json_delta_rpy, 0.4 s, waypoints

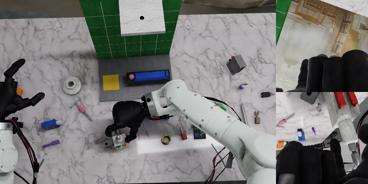R 314 37 134, -73 21 -65, -28 -96 0, 43, tips -26 -129 201, -11 -179 196, -30 -137 94, -13 -136 82, 2 -128 80. L 459 307 267, 50 -72 -48, 86 49 16, 95, tips -78 105 188, -69 223 185, -29 139 85, -18 136 76, 1 130 70. Camera 165 -24 1124, 29 0 -96, -2 -100 0

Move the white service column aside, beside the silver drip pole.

{"right": {"position": {"x": -10.1, "y": 0.4, "z": -9.2}, "rotation": {"roll": 0.0, "pitch": 0.1, "yaw": -0.1}, "grip": 0.46, "thumb": {"thumb_x": -0.1, "thumb_y": 0.1, "thumb_z": 0.0}}, "left": {"position": {"x": 0.1, "y": -0.1, "z": -0.1}, "rotation": {"roll": 0.0, "pitch": -0.1, "yaw": 0.1}}}
